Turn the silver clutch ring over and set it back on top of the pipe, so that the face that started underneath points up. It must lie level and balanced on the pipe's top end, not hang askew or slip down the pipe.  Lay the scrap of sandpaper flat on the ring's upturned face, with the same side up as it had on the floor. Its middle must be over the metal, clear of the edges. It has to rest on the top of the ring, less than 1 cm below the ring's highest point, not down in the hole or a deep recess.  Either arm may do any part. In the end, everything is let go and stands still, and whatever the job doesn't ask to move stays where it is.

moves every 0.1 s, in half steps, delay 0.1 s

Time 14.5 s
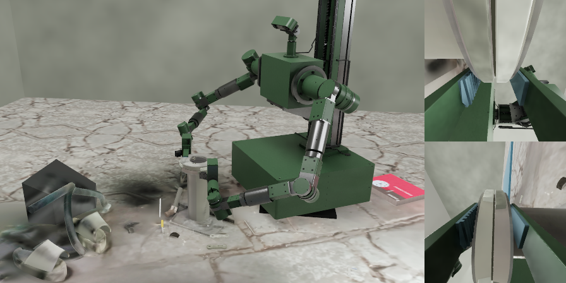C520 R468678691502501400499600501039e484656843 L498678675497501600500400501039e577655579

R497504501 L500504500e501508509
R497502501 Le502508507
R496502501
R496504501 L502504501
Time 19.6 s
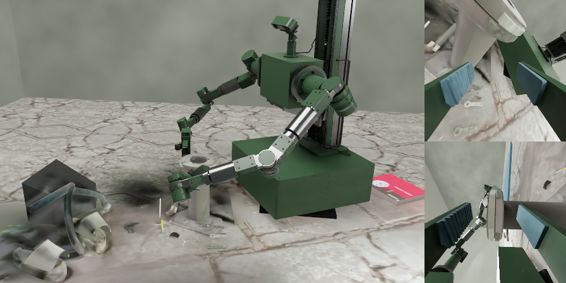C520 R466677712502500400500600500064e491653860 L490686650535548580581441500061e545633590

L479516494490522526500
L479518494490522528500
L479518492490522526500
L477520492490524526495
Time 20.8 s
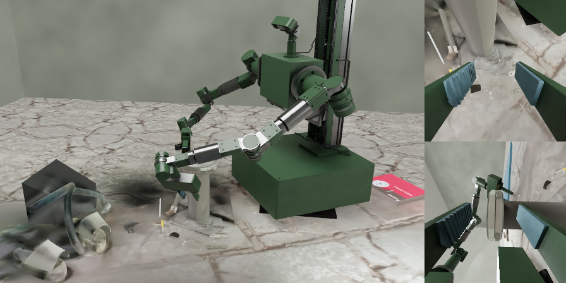C520 R466677712502500400499600500064e491653860 L476700645532582547589491455057e533624603

L477526494492528523500
L476526496492528523495e497514520
L477526498492528521495e499518519
L478528501492528521500
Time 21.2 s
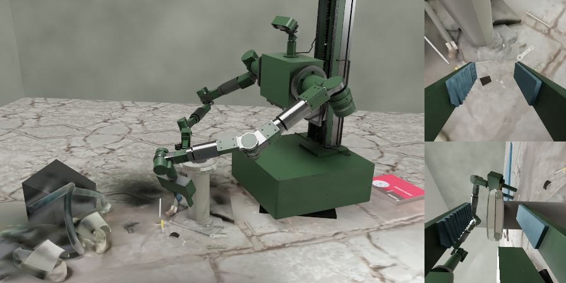C520 R466677712502500400499600500064e491653860 L470705643526590535577503437054e532625606

L478528496492528521500
L481530495493530519500
L480530497493530519500
L479530499492530521500
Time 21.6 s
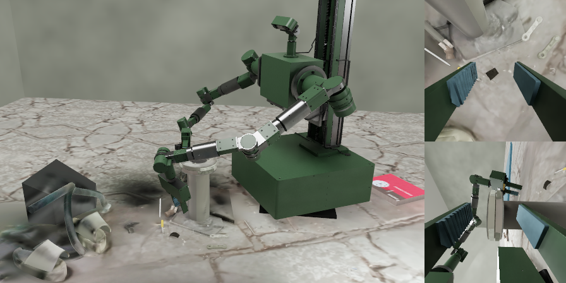C520 R466677712502500400499600500064e491653860 L465712642518595525560510420053e532627608

L482530498492530521500e511528506
L484532498493530519500e512532509
L484534498494530517500
L485532499494530517495
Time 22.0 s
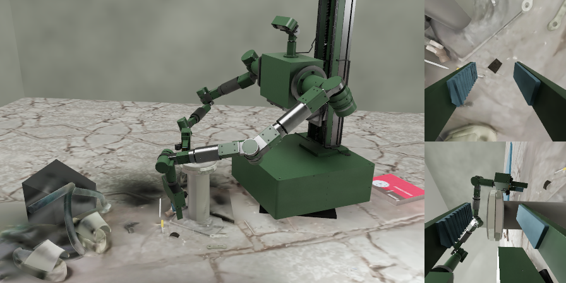C520 R466677712502500400500600500064e491653860 L461718642508598516537512408053e534631609

L485530499491530518495
L488532498491532518500
L489534496494532517500e521536501
L491534497494530517500e523540502
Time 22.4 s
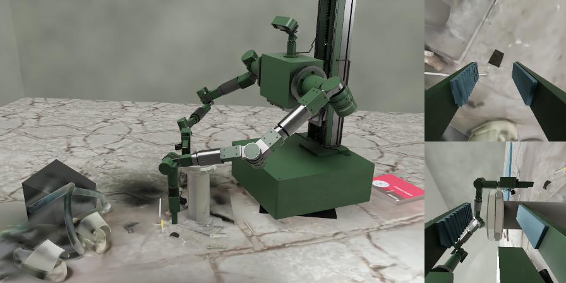C520 R466677712502500400500600500064e491653860 L458725642498599510511510401049e536636609

L493532502492528516500
L497520501495516509500
L499516497497514508500
L496518499497518509500
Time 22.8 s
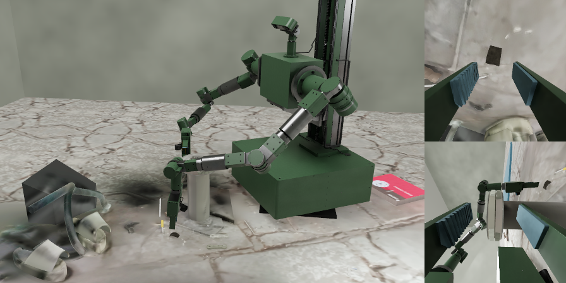C520 R466677712502500400500600500064e491653860 L456730642489599507493506400049e540642609

L498518499495516509500e518528504
L501514498495512507500e519528505
L502514501498510506500
L499512502499510504500
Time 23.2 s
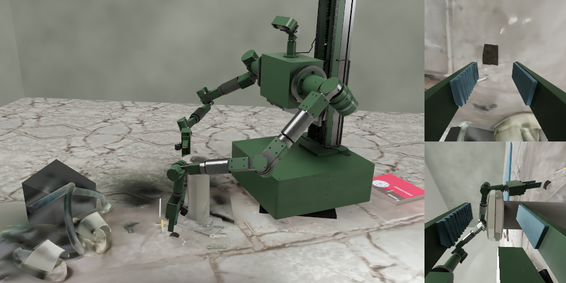C520 R466677712502500400500600500064e491653860 L456733641484599505481502402049e543646608

L500510500499508504500
L500510500498508506500
L501510498498508506500
L501504498
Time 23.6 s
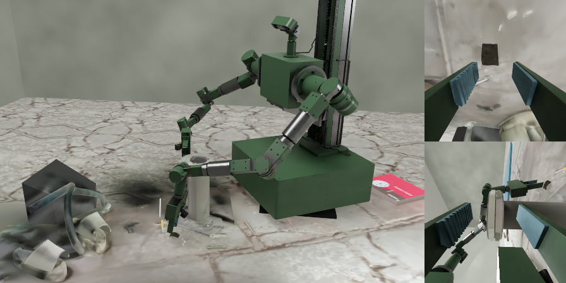C520 R466677712502500400500600500064e491653860 L455735642480598505475500403049e545647608

hold
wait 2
L501504503
L501508504
L502510505
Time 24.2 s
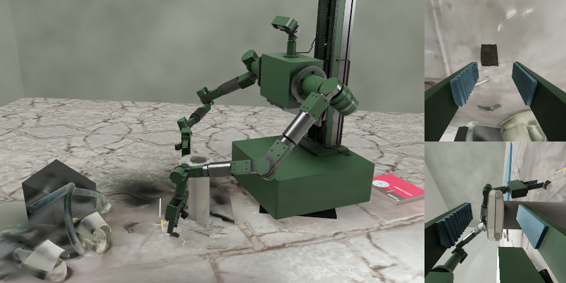C520 R466677712502500400500600500064e491653860 L455736641480598505474500404049e545648607

L501504503
L501504503
L502508505
L502508505
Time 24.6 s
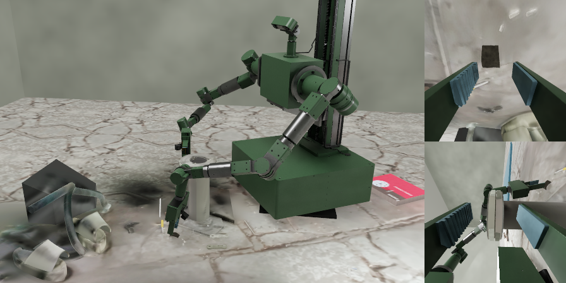C520 R466677712502500400500600500064e491653860 L456738642480598505473499404049e545649608

L501504503
L501506503
L501508504
L501508504
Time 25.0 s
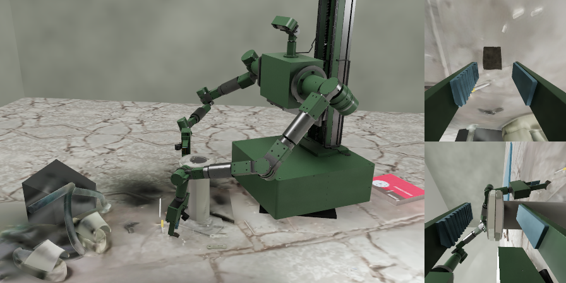C520 R466677712502500400500600500064e491653860 L456739643480598505473499404049e545649608

L501508503
L500508500
L500510500
L500506500
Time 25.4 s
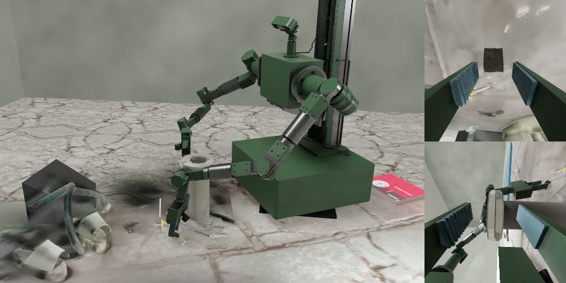C520 R466677712502500400500600500064e491653860 L456741643480598505474499404049e545650609

L500506500
L499510502
L499506502
L500504500
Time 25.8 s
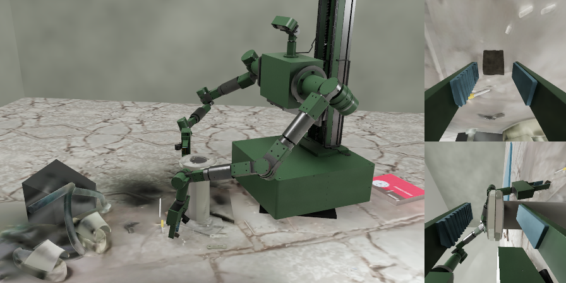C520 R466677712502500400500600500064e491653860 L456743643480598505473499404049e545650610

L500506500
L500506500
L500506500
L500506500
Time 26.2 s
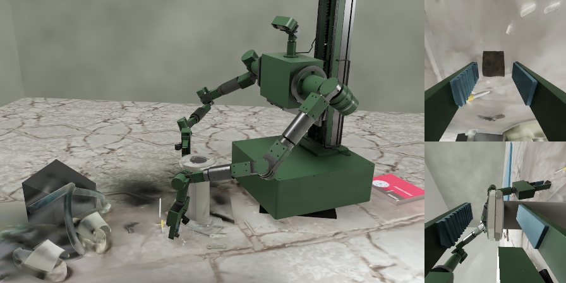C520 R466677712502500400500600500064e491653860 L456744643480598505473499404049e545650611

L499506502
L500504500
hold
hold
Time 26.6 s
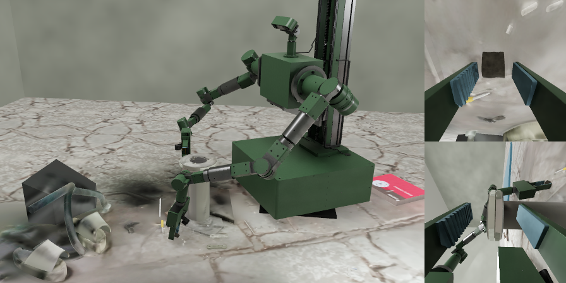C520 R466677712502500400500600500064e491653860 L456744643480598505473499404049e545650611

L502498501
L502496501
hold
hold
L500498500
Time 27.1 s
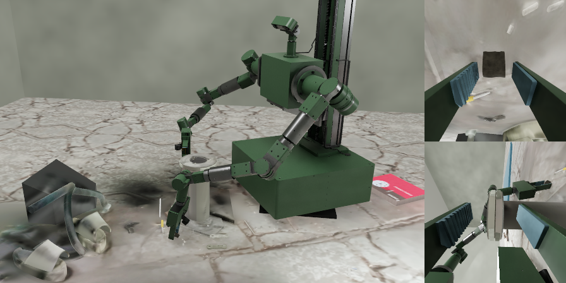C520 R466677712502500400500600500064e491653860 L456744643479598505473499404049e545650611

L501498498500500500494
L500498500500500500494
L500500500500500500488
L500500500500500500488
L500498500500500500488
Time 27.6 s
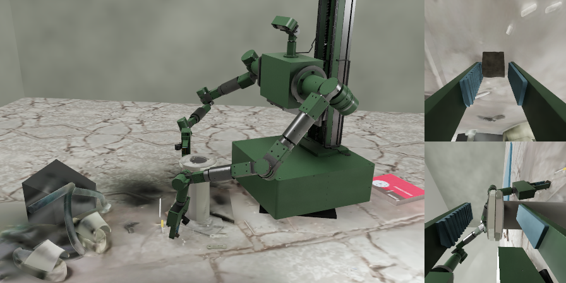C520 R466677712502500400500600500064e491653860 L456744643479598505473499404035e546650611

L500500500500500500488
L500500500500500500490
L500500500500500500491
L500500500500500500494
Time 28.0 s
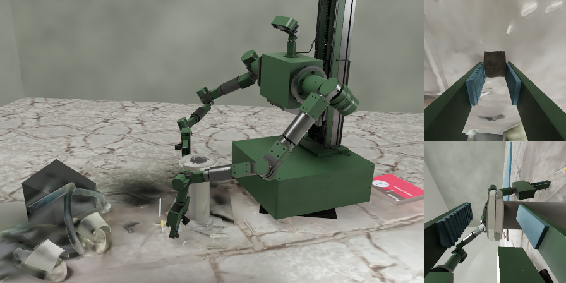C520 R466677712502500400500600500064e491653860 L456744643479598505473499404029e546650611

L500500500500500500504
L500488500
L500474500
L501454498
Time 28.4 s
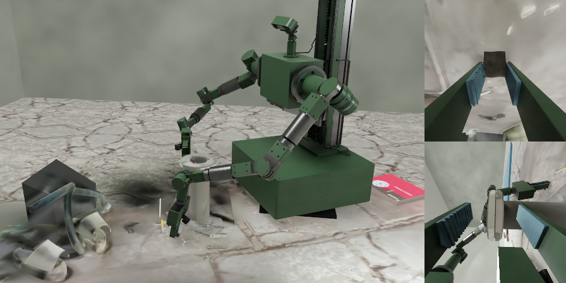C520 R466677712502500400500600500064e491653860 L457742644480598505473499404029e546650610

L501438498
L499464497
L498494499
hold
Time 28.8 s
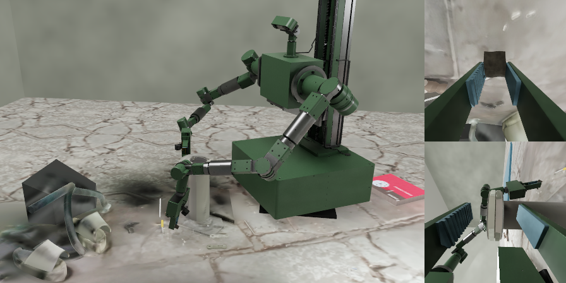C520 R466677712502500400500600500064e491653860 L456733643479598505473499404029e546648606

hold
hold
L498468495
L493436491
L487412489500506500500
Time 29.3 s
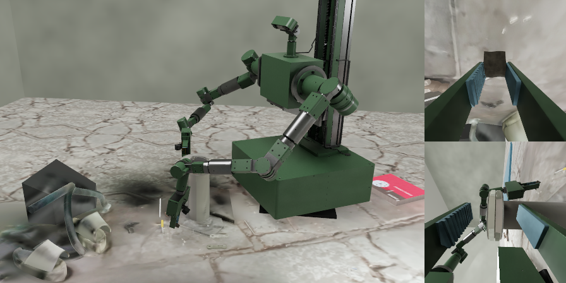C520 R466677712502500400500600500064e491653860 L456729643480598505473499404029e545647605

L487398489500512500500
L488394491500516500500e488466481
L489394494500518500500e486466486
L494394500500518500500
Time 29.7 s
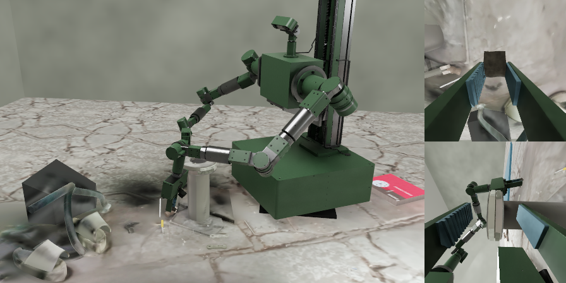C520 R466677712502500400500600500064e491653860 L454708641481598507464500407029e542639600

L494394504499520502500
L496394511499522502500
L501394515500522500500
L506396525500526500500
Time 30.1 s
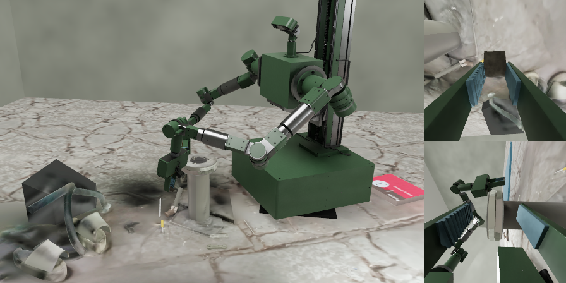C520 R466677712502500400500600500064e491653860 L454685643482598510449499414029e538629598

L507398532500528500500
L514406543500532500500
L519414552500536500500
L522438555500534500500
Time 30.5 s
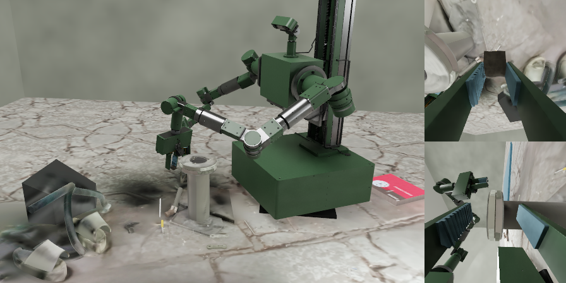C520 R466677712502500400500600500064e491653860 L456664651485598514431500428029e533619599

L522458555499530502500e485498531
L517476540500522500500e490510528
L520494545502524501500
L526502556500532500500
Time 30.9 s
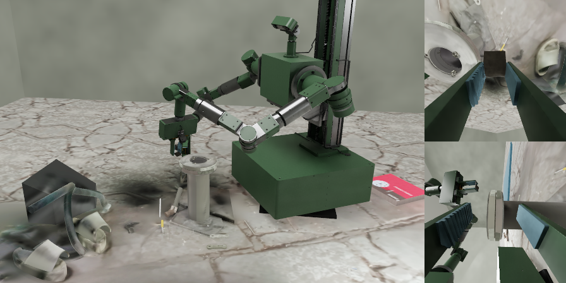C520 R466677712502500400500600500064e491653860 L460656661488598517417499445029e530617604

L518502538500520500500
L514514531500514500500
L517526536500518500500e500532528
L517526534500516500500e500534528
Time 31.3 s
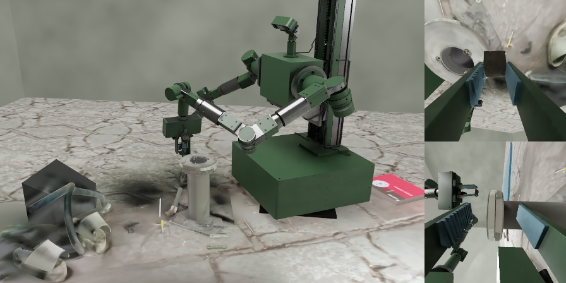C520 R466677712502500400500600500064e491653860 L465658670491598518409499459029e529619608

L514520526501512498500
L508518518501506498500
L506518513
L505516510
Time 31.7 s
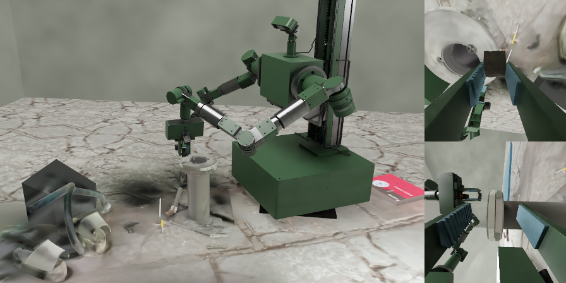C520 R466677712502500400500600500064e491653860 L467663675493598519406500466029e530624612

L503514510
L504510508e504520512
L502508505e504520512
L502508505
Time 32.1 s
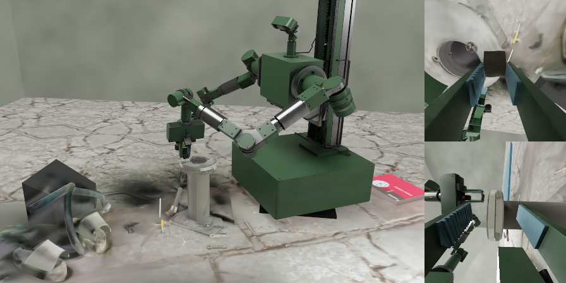C520 R466677712502500400500600500064e491653860 L468665677493598519406500466029e530626613

L502508505
L502508505
L503506503
hold
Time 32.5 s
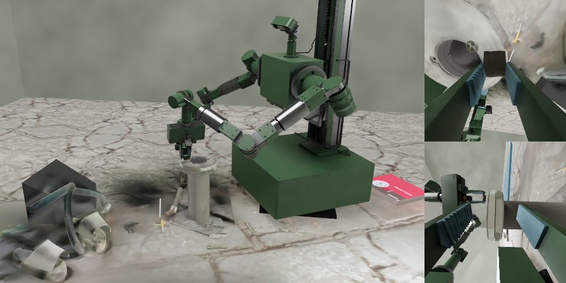C520 R466677712502500400500600500064e491653860 L468667677493598519406500466029e531628614

hold
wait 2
L498510506
L494518511
L497516509
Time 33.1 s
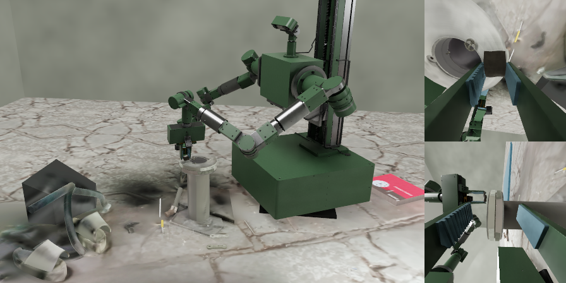C520 R466677712502500400500600500064e491653860 L468668678493598519406500466029e531629615

L498514506
L499512502
L500508500
L500504500500500500519
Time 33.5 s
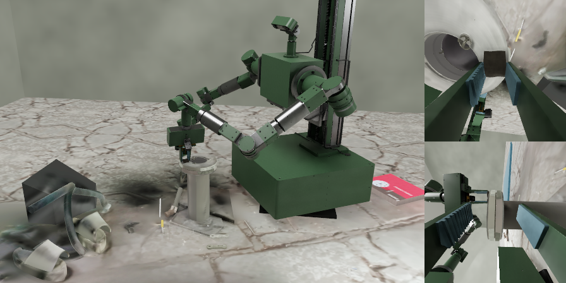C520 R466677712502500400500600500064e491653860 L468671679493598519406500466029e531630616

L499500502500500500519
L499500502500500500507
hold
hold
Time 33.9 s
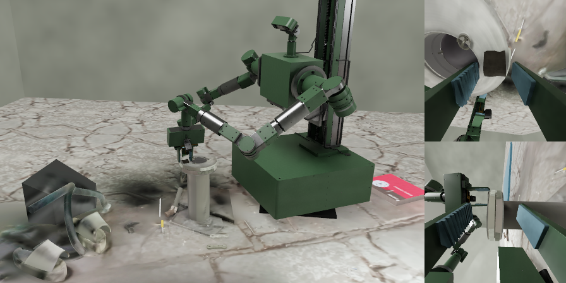C520 R466677712502500400500600500064e491653860 L468672680493598519406500466048e531630616

hold
L501482496
L502464494
L507442481
L511428470
L511430457
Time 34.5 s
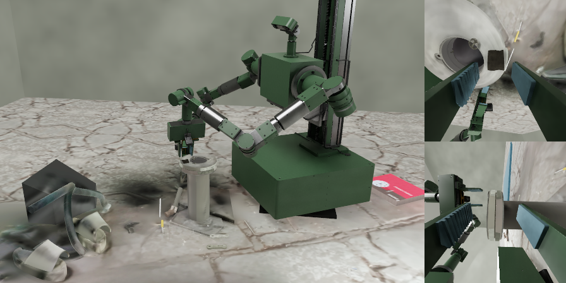C520 R466677712502500400500600500064e491653860 L469663677493598519406500466048e530626614

L514434450
L517436447
L518438445e505482470
L513446452e504484476
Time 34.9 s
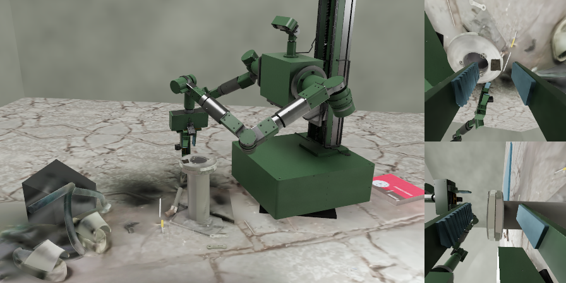C520 R466677712502500400500600500064e491653860 L473648666493598519406500466048e530620607

L513454460
L508474477
L502494494
hold
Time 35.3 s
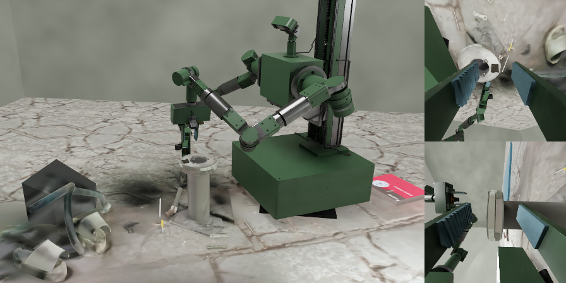C520 R466677712502500400500600500064e491653860 L475640659493598519406500465048e531617603

hold
hold
hold
hold
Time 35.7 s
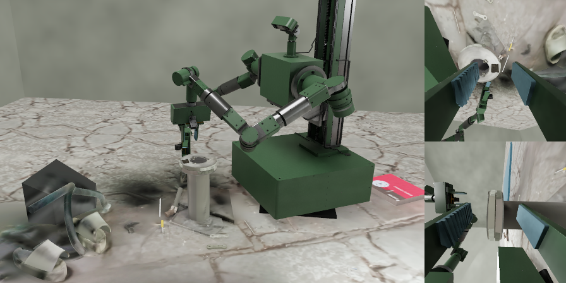C520 R466677712502500400500600500064e491653860 L475640659493598519406500466048e531617603

hold
hold
hold
hold
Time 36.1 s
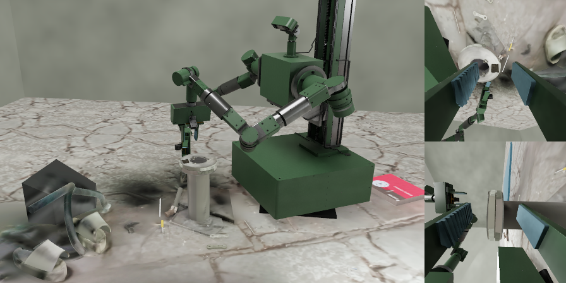C520 R466677712502500400500600500064e491653860 L475640659493598519406500466048e531617603

hold
hold
hold
hold
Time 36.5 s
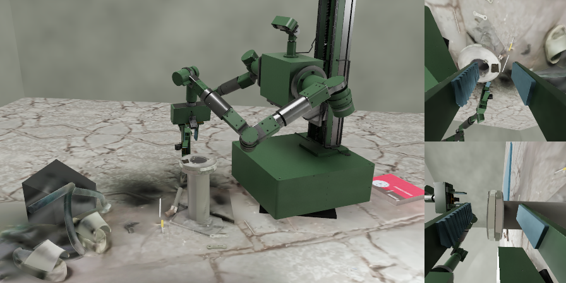C520 R466677712502500400500600500064e491653860 L475640659493598519406500466048e531617603

done
